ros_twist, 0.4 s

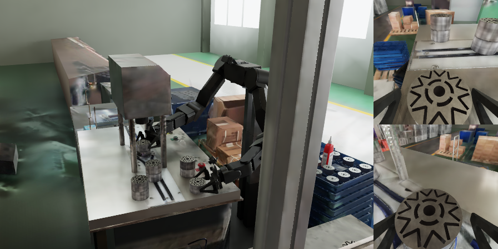R 646 101 56, 81 52 -27, 55 -84 1, 99. L 505 560 31, 96 -10 -26, -10 -99 0, 99. Camera 1005 1739 780, -33 -88 -34, -94 35 0

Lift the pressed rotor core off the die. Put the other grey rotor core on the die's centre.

right_twist: {linear: {x: 0.001, y: 0.000, z: 0.000}, angular: {x: 0.00, y: 0.00, z: 0.00}}
right_gripper: {position: 0.099}
left_twist: {linear: {x: 0.000, y: 0.000, z: 0.000}, angular: {x: 0.01, y: 0.00, z: 0.00}}
left_gripper: {position: 0.099}
